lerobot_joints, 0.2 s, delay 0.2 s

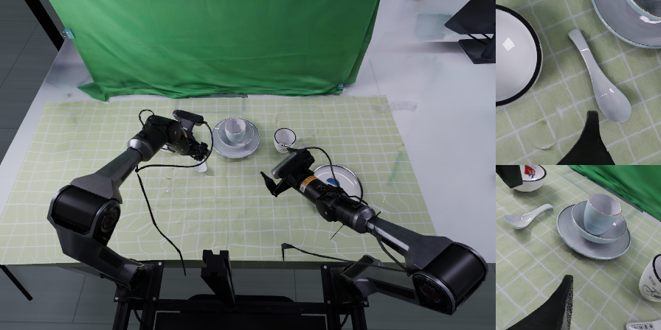R joints 34 73 -28 -3 -18 -16, 294 -94 168, 73 50 -47, 64 -73 23, 98. L joints -20 94 -67 -2 47 3, 353 159 126, 30 -16 -94, -36 -93 4, 60. Camera -108 4 880, 48 -1 -87, 1 -100 3
{"right_j1.pos": 33.7, "right_j2.pos": 73.3, "right_j3.pos": -28.1, "right_j4.pos": -3.2, "right_j5.pos": -17.8, "right_j6.pos": -16.1, "right_grip.pos": 99, "left_j1.pos": -20.3, "left_j2.pos": 94.1, "left_j3.pos": -67.2, "left_j4.pos": -1.8, "left_j5.pos": 47.4, "left_j6.pos": 2.6, "left_grip.pos": 61}

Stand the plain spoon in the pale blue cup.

{"right_j1.pos": 33.8, "right_j2.pos": 73.1, "right_j3.pos": -28.1, "right_j4.pos": -3.2, "right_j5.pos": -17.9, "right_j6.pos": -16.1, "right_grip.pos": 100, "left_j1.pos": -18.7, "left_j2.pos": 99.0, "left_j3.pos": -71.4, "left_j4.pos": -2.7, "left_j5.pos": 50.9, "left_j6.pos": -12.0, "left_grip.pos": 60}
